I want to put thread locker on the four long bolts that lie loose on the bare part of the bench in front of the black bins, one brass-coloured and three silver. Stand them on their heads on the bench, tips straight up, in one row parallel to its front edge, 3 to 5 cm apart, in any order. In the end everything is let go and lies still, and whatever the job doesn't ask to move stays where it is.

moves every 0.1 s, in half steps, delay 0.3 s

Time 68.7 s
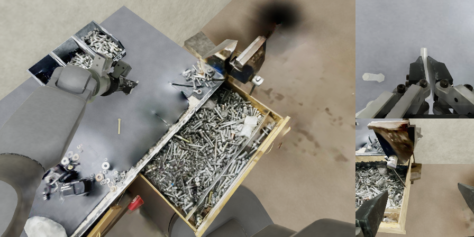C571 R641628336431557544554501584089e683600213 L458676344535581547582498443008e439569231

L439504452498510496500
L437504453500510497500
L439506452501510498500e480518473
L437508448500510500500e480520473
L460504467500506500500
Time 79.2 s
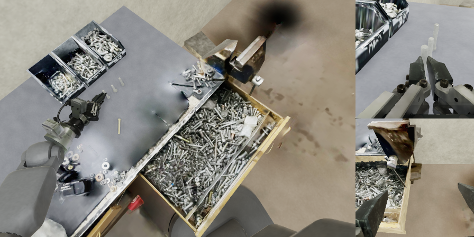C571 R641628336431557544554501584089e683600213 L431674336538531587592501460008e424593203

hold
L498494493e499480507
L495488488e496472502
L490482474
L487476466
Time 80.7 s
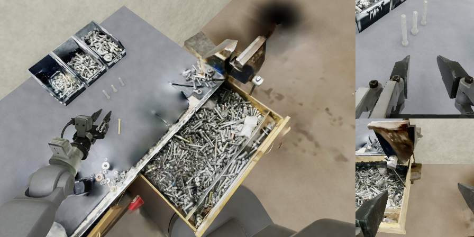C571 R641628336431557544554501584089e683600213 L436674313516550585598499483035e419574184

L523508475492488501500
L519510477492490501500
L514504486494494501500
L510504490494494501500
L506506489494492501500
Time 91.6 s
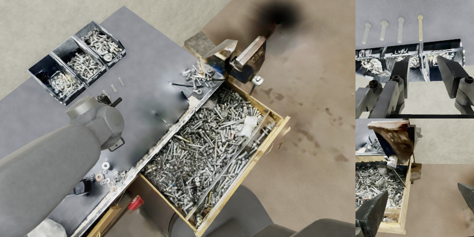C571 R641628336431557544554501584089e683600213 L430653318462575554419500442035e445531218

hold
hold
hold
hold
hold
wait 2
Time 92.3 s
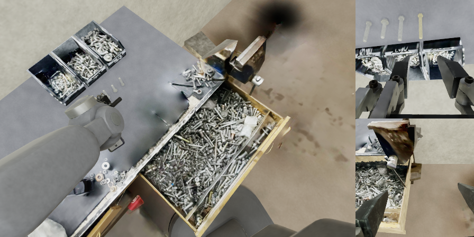C571 R641628336431557544554501584089e683600213 L430653318462575554419500442035e444531217

hold
hold
hold
hold
hold
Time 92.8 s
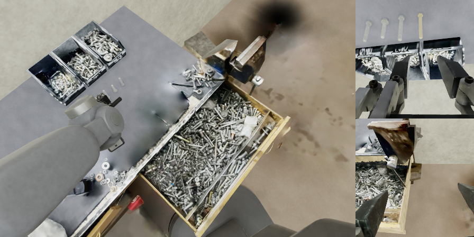C571 R641628336431557544554501584089e683600213 L430653318462575554419500442035e444531217

hold
hold
hold
hold
hold
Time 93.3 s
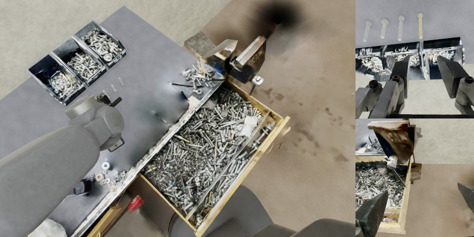C571 R641628336431557544554501584089e683600213 L430653318462575554419500442035e444531217

done
